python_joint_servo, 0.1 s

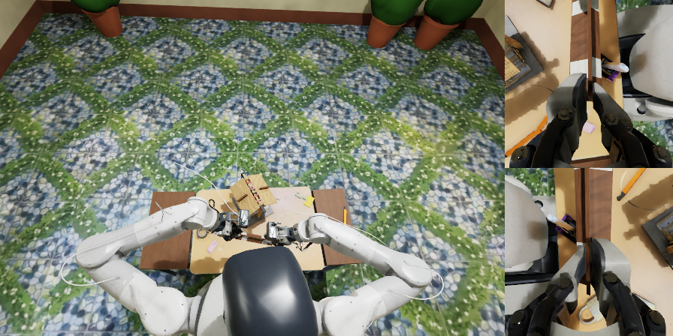R joints -2 -23 -19 -126 -11 -29 30, 275 -51 209, -6 78 -62, 99 -2 -13, 4. L joints 11 -29 -1 -124 4 -31 -47, 283 69 255, -11 -62 -77, -99 2 13, 4. Camera 40 28 1324, 46 -1 -89, 3 -100 2
right.servo_j([-0.035, -0.393, -0.327, -2.193, -0.199, -0.505, 0.526])
right.gripper.move(0.004)
left.servo_j([0.196, -0.509, -0.011, -2.157, 0.072, -0.536, -0.818])
left.gripper.move(0.004)

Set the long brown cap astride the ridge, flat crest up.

right.servo_j([-0.035, -0.393, -0.327, -2.193, -0.198, -0.505, 0.525])
right.gripper.move(0.022)
left.servo_j([0.199, -0.506, -0.011, -2.156, 0.073, -0.538, -0.813])
left.gripper.move(0.000)
